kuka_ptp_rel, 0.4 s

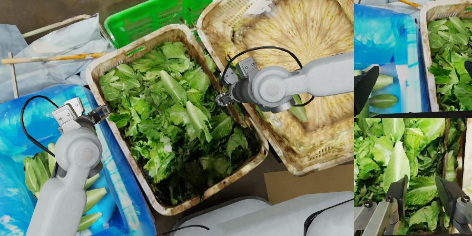R joints -130 -50 87 120 152 -15 52, 439 -71 520, 32 12 -94, 25 -97 -4, 39. L joints 45 -18 -13 -120 -122 41 -64, 501 365 565, 58 8 -81, 16 -99 2, 100. Camera 155 176 1378, 29 -9 -95, -30 -95 0

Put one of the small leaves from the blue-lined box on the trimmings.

R: PTP_REL {A1 1.62, A2 2.60, A3 -0.43, A4 1.57, A5 -1.25, A6 -0.74, A7 0.06}
R: GRIP(39.7)
L: PTP_REL {A1 5.33, A2 40.28, A3 16.73, A4 -1.79, A5 -6.48, A6 -17.29, A7 35.51}
